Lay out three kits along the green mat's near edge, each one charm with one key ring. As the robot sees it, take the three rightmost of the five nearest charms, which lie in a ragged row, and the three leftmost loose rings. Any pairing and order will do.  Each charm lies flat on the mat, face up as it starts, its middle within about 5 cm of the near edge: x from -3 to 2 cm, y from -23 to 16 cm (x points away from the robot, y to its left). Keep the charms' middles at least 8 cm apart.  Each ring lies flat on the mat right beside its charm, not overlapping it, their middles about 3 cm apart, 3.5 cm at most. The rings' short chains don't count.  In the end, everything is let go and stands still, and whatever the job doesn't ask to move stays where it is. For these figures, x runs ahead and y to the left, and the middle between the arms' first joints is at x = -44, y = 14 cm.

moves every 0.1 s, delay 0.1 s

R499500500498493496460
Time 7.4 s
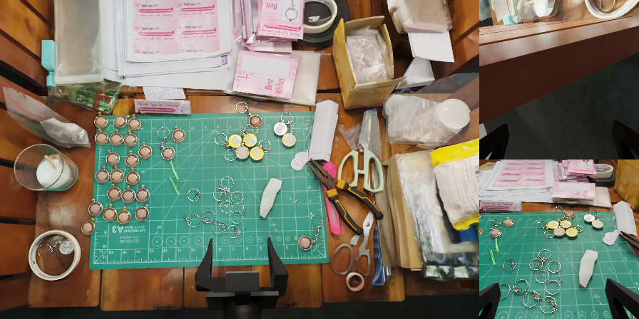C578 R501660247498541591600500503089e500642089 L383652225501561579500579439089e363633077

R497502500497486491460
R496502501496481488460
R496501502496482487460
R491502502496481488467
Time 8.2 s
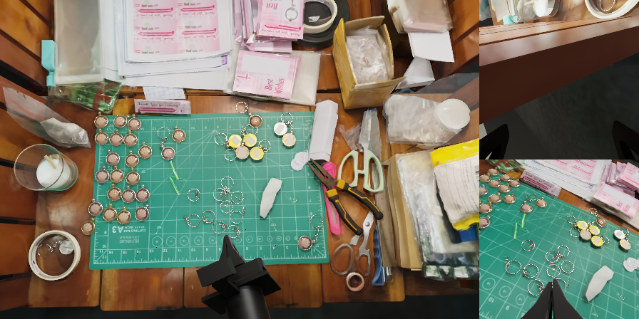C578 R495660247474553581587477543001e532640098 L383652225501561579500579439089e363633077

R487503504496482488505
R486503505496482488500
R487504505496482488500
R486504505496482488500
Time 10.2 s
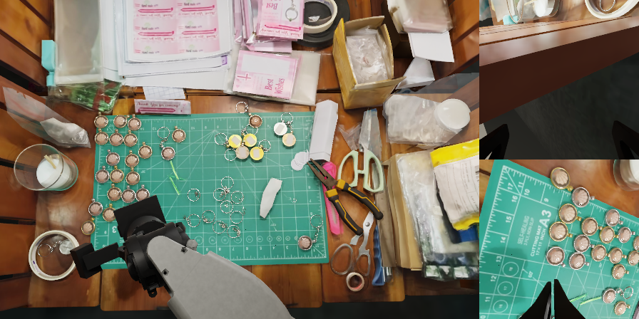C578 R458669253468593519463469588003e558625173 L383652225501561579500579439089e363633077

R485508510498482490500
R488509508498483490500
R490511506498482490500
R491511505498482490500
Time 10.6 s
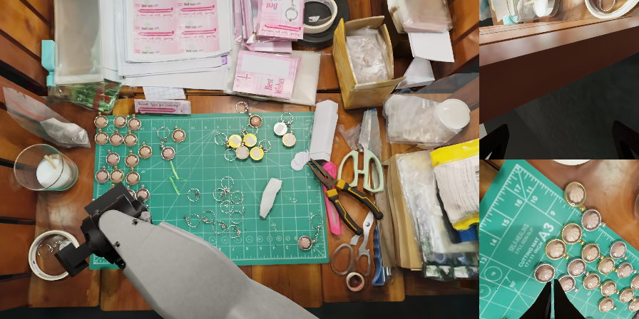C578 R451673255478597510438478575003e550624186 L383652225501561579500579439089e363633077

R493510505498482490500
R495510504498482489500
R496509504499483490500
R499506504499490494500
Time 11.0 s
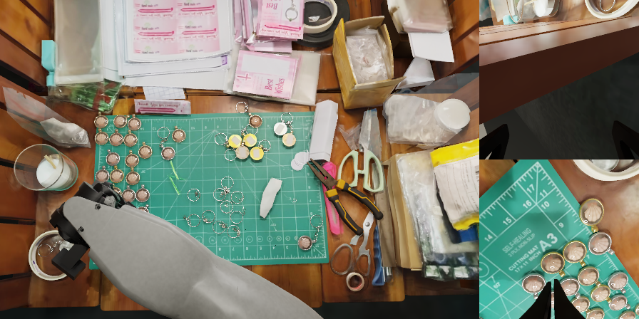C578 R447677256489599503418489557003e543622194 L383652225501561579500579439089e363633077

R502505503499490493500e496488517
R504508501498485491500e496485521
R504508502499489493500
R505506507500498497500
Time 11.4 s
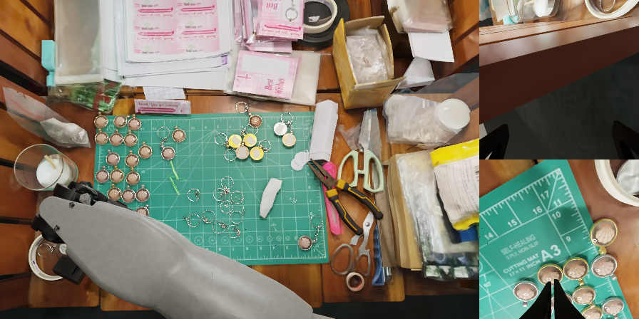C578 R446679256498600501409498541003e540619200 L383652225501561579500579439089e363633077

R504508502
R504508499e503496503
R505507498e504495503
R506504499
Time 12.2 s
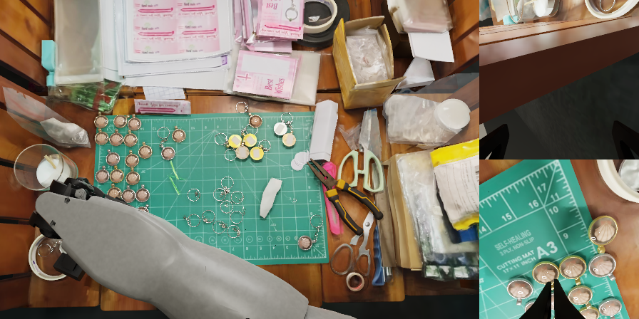C578 R445680257499600501408499540003e539617203 L383652225501561579500579439089e363633077

R505504500
R505504500
R506504500
R504503499
R502502499
R501501499
R501501499
R502501499
R502501499
R501501499
hold
R501505499
R503508498
R503509498
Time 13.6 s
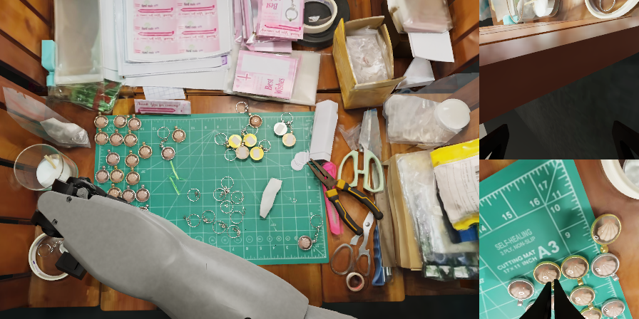C578 R446681257500600501408499540003e539617203 L383652225501561579500579439089e363633077

R503509498
R503507499e504496502
R503505499e504494504
R503503501
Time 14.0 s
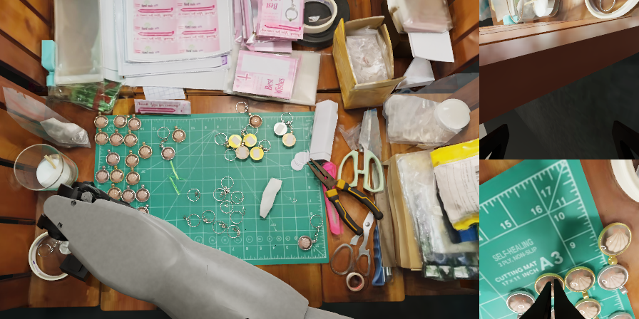C578 R446684256499600501408499539003e539617202 L383652225501561579500579439089e363633077

R503502503
R501503501
R501504501
R501504501
R502503501
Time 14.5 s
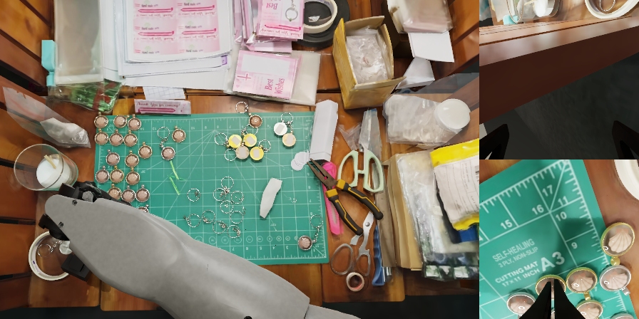C578 R446685256499600501408499540003e540616203 L383652225501561579500579439089e363633077

R502503500e502496502
R502503500
R501503499
R501503500
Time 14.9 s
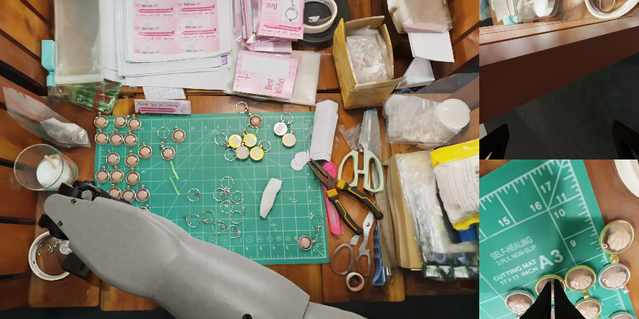C578 R446685257500600502408499539003e540615204 L383652225501561579500579439089e363633077

R502503500
R502502500
R501502500
R502502500
R502503499
R502503500
R501502500
R501502499
R502503499
R502503499
R502502500
R502502500
R502503499
R501502499
R501502500
R502503500
R502503500
R502502499
R502503500
R502503500
R502503499
R502504499
R503504498
R503503496
R505503493
R506504491
R507505490
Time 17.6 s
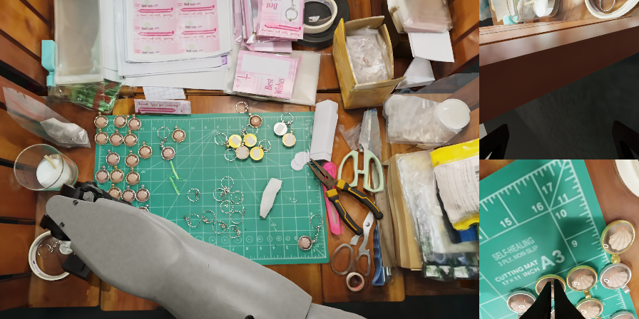C578 R447685256499600502408498540003e541615204 L383652225501561579500579439089e363633077

R507504490
R506504490e508496498
R506504492e508495499
R505499494499500499533
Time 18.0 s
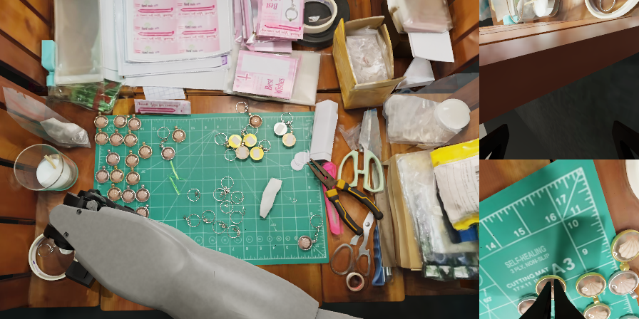C578 R448685254499600502408498540003e543615203 L383652225501561579500579439089e363633077

R504496496499500500533
R504493497500500500520
R503491500
R502494500
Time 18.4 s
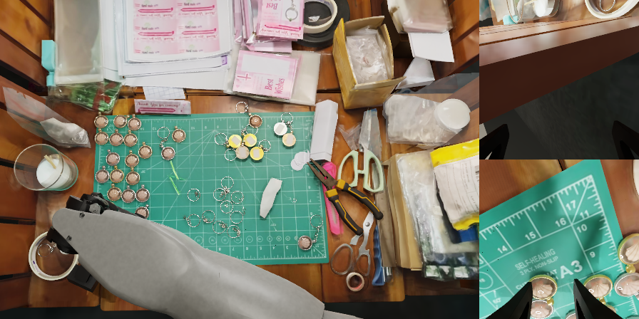C578 R449684252499600502408499540035e544613203 L383652225501561579500579439089e363633077

R500497501
R500498501
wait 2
R500496501
R501493501
R505494501
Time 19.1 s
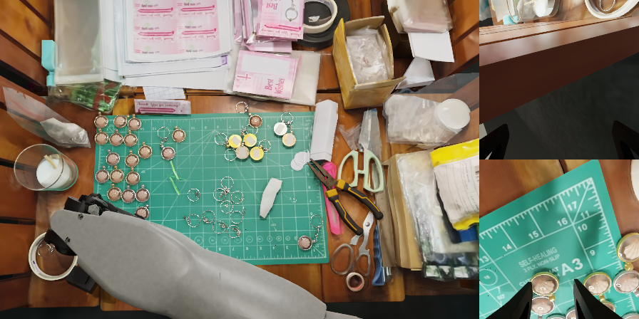C578 R449683252499600502408499539035e545613203 L383652225501561579500579439089e363633077

R508497501
R510500500
R506504500
R502506499e501496503
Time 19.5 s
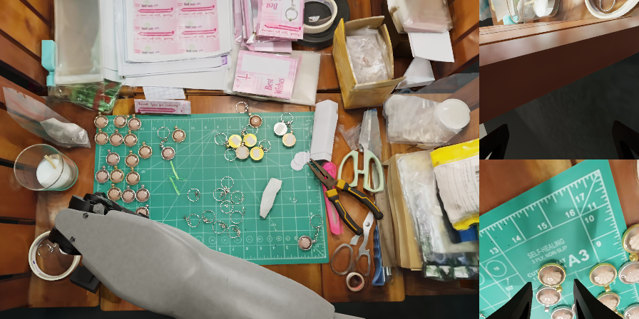C578 R452681252499600502408499540035e547612202 L383652225501561579500579439089e363633077

R500508499e499497504
R500506500
R500501504
R500500503
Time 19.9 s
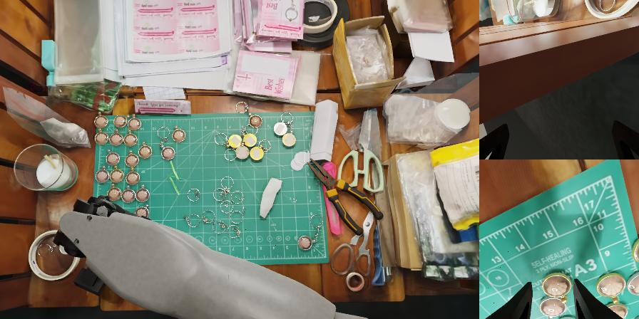C578 R452684251500600501408499539035e547611203 L383652225501561579500579439089e363633077

hold
hold
hold
R499502501
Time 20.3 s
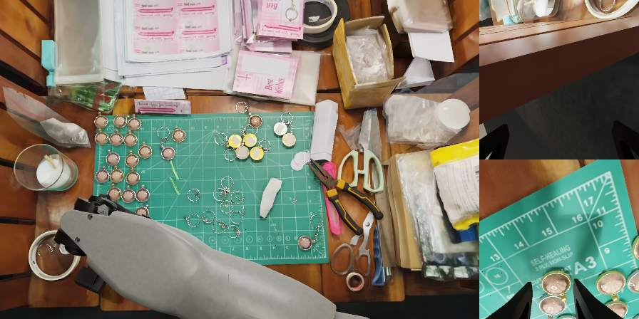C578 R452684251499600501408499540035e547611203 L383652225501561579500579439089e363633077

R499505501
R500506501
R500506500
R499506498
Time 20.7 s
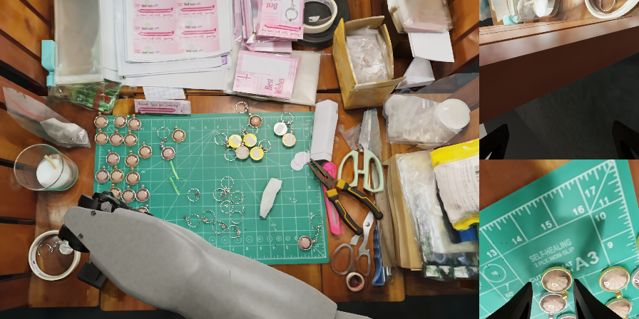C578 R453685253500600502409499541035e547611203 L383652225501561579500579439089e363633077

R499505498
R499505497
R499504497
R499504497
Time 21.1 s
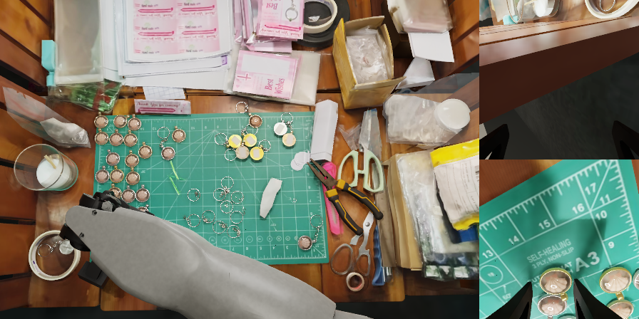C578 R453686253499600502409499541035e547611203 L383652225501561579500579439089e363633077

R499503497
R499502497
R499502497
R499502498
R499502498
hold
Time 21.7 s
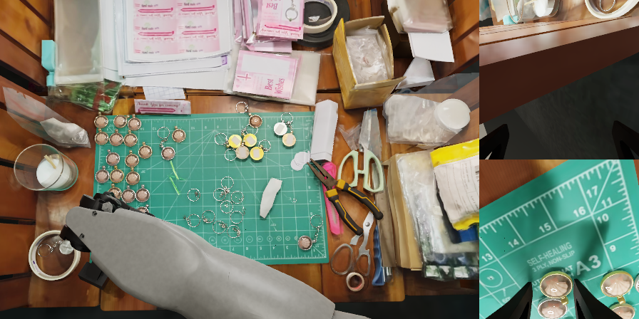C578 R453686253500600502409499541035e547612203 L383652225501561579500579439089e363633077

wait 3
R500500499
R499500498
R499501498499500500484
R500501498499500499484
R498501498500500500491
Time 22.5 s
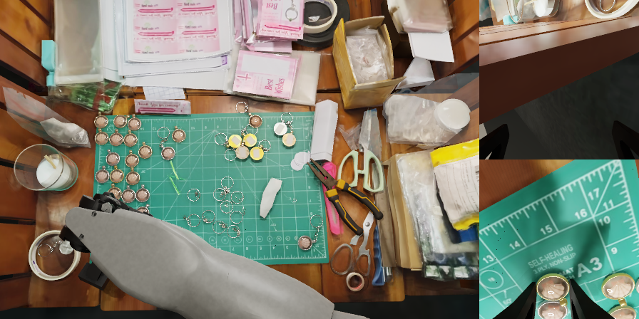C578 R453686253500600502409499540027e547612203 L383652225501561579500579439089e363633077

R498501499500500500494
R499501499500500500494
R500501498500500500494
R500501499500500500504
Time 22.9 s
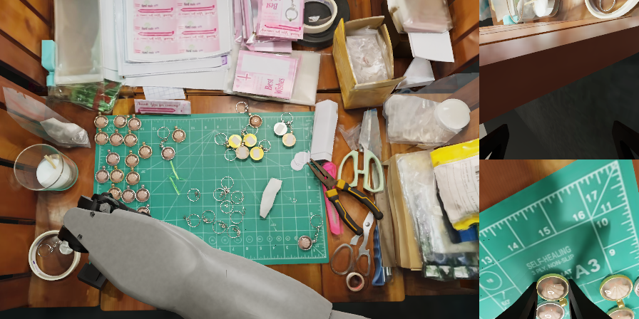C578 R452686253500600502408499540026e546612203 L383652225501561579500579439089e363633077

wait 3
R500493499
R500485499
R496482487
R493483480
R493487478
R497492486
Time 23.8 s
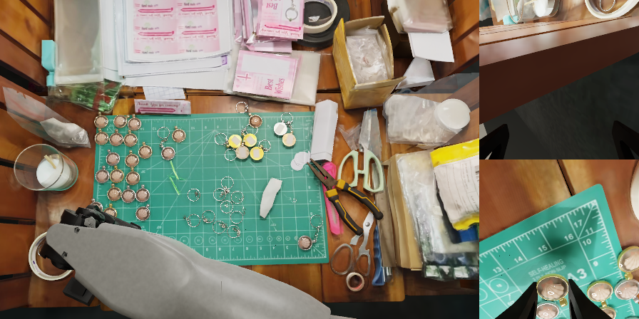C578 R449681247499600502408498539026e547612203 L383652225501561579500579439089e363633077

R499502489
R499507491
R499509490e501499500
R499507491e501498501
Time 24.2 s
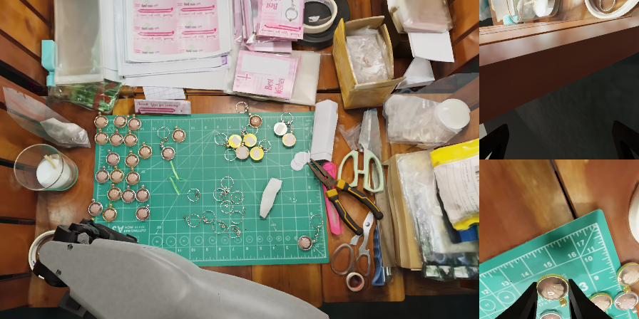C578 R448683241500600501408499540026e547612202 L383652225501561579500579439089e363633077

R499504495
R498500503
R499502503
R501504502
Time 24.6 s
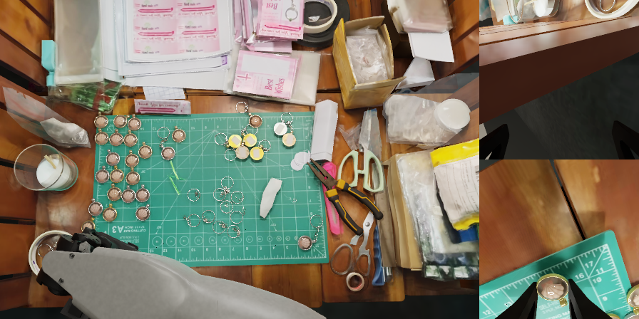C578 R448685239500600501408500539026e547612201 L383652225501561579500579439089e363633077

R501504502
R501504501
R501502500
hold
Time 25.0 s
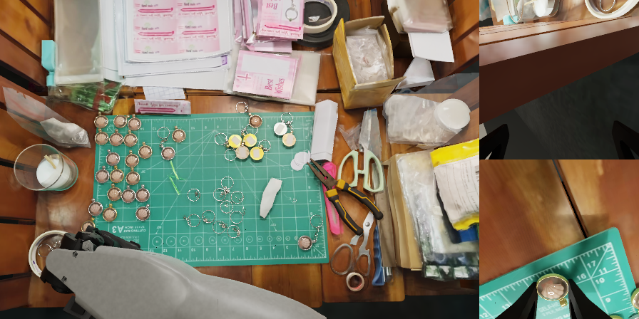C578 R448686240500600501408499540026e547613201 L383652225501561579500579439089e363633077

hold
hold
hold
R500499501500500500514
R500499501500500500510
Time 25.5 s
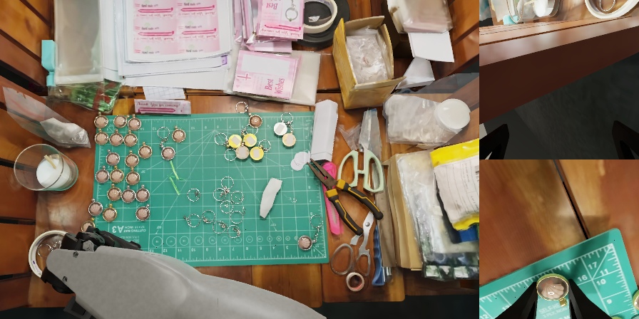C578 R448686240500600501408500540027e547613201 L383652225501561579500579439089e363633077

R500499501500500500506
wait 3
R500492500
R500484500
R499483501500492500500
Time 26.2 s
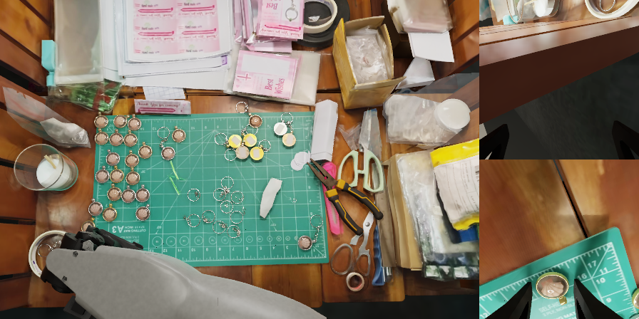C578 R448685240500600501408500540035e547612201 L383652225501561579500579439089e363633077

R498485503500485501500
R499489509500481500500
R498492512500481500500
R494494517501481500500
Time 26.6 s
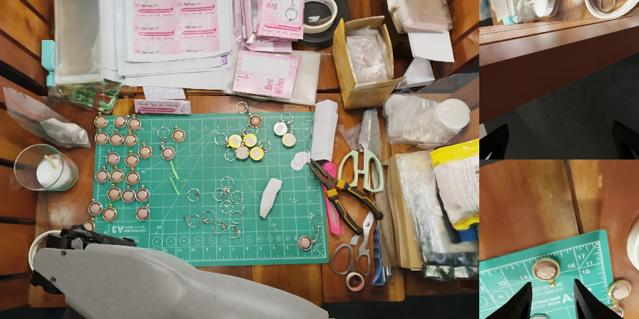C578 R447680241500600500401500516035e547609205 L383652225501561579500579439089e363633077

R492496521501482500500
R489498521501481500500
R488498521501481500500
R491498519500481500500
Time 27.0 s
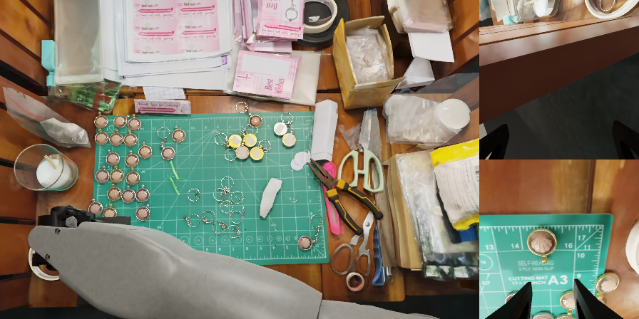C578 R445680248500600501400500493035e545606209 L383652225501561579500579439089e363633077

R492498518500481500500
R495498512501489500500
R496500510501489500500
R496503508500485500500
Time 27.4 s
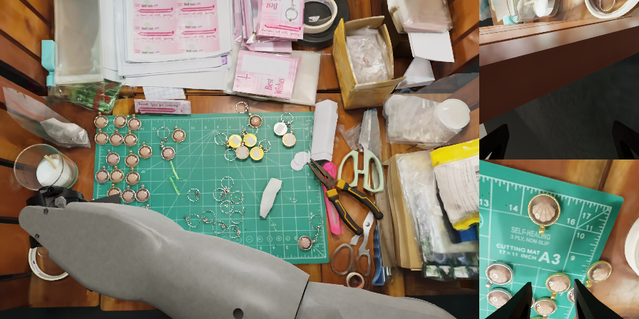C578 R443679254500600501404500472035e541603214 L383652225501561579500579439089e363633077

R497503505500488500500
R497502506501489500500
R497504505500484500500
R498503503500488500500
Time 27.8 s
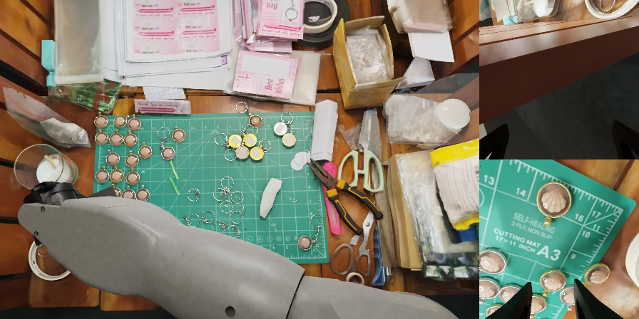C578 R442681256499600501411500454035e540602215 L383652225501561579500579439089e363633077

R499504502500497500500
R499505501e498494505
R500507500e498494505
R500505501
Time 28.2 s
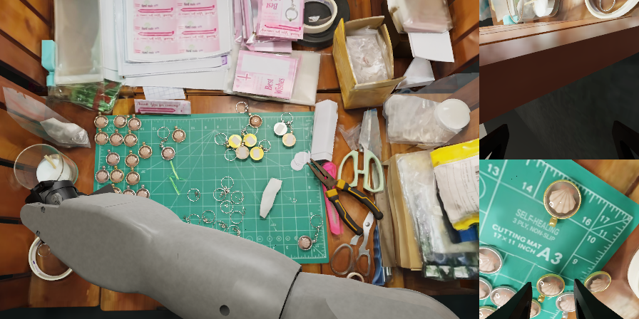C578 R442683256499600500415499448035e539601216 L383652225501561579500579439089e363633077

R498499504
R498499502
R498499501
R498499501
R499499501
hold
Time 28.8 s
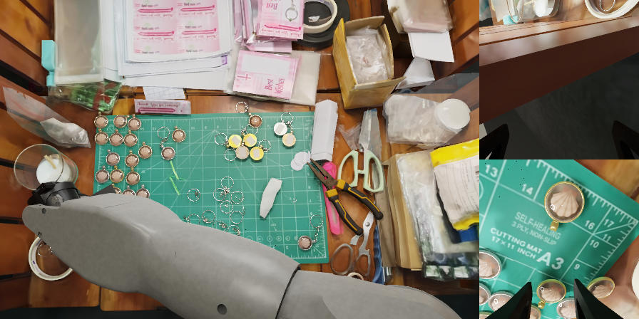C578 R441684256500600500415500448035e538601217 L383652225501561579500579439089e363633077

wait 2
R499502501
R498505502
R498507501
R498507499
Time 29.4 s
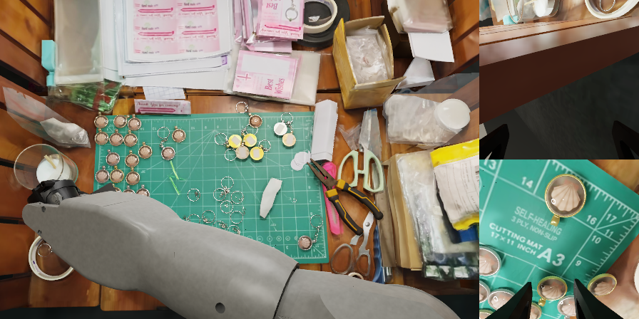C578 R441684257499600501414500448035e538601217 L383652225501561579500579439089e363633077

R499506498
R500506498
R500505498
R500504498
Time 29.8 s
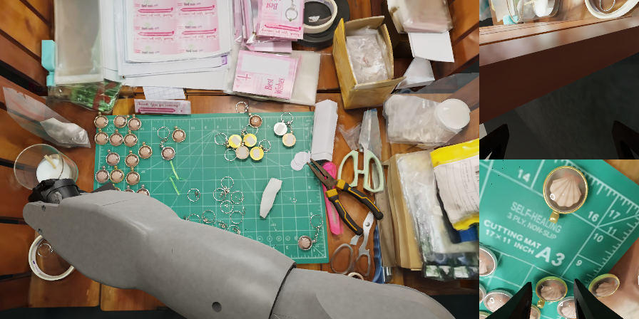C578 R441686258499600501414500448035e537601217 L383652225501561579500579439089e363633077

R500503498
R500503497
R500503498
R500502498
hold
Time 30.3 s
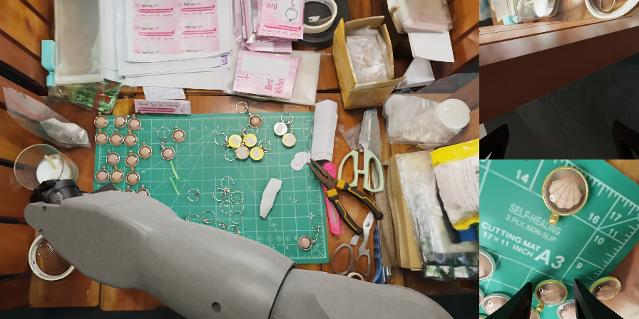C578 R441686257499600501414500448035e537602217 L383652225501561579500579439089e363633077

R500501498
hold
R500501498
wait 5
R500500499
R500499500
hold
R500499501
R499499502
R498499503
R498499502
R499499502
R499499502
R499499502
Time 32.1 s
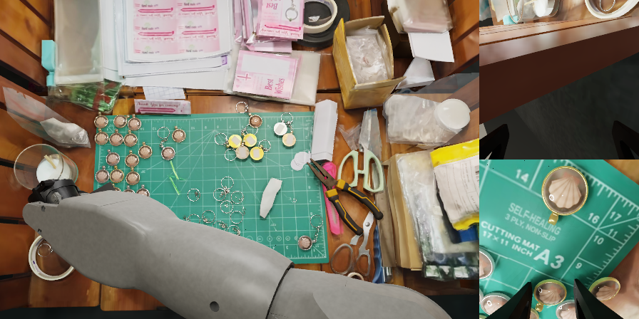C578 R440686257500600501415500448035e536602217 L383652225501561579500579439089e363633077

R499499502
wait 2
R499498502
R498497503
R498498502500500500484
R498500502501500500484
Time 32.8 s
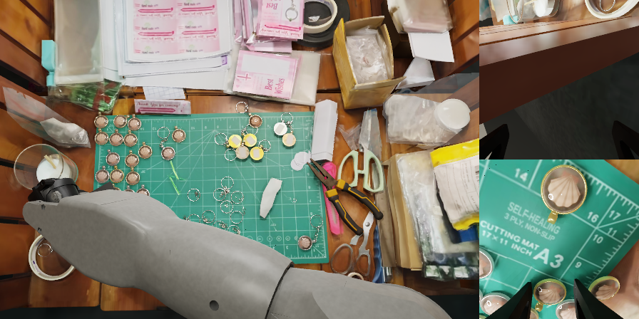C578 R440686258500600500415500448031e536602217 L383652225501561579500579439089e363633077

R500499502501500500492
R501499501500500500494
R502499501500500500494
R502500501500500500494
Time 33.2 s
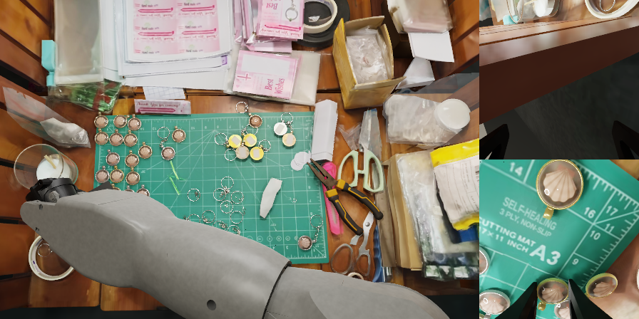C578 R439686258499600501414500448026e536602217 L383652225501561579500579439089e363633077

R502500501500500500504
hold
R502499501
R502499501
R502499501
R502499501
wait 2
R500494500
R500488500
R510482495500502500500
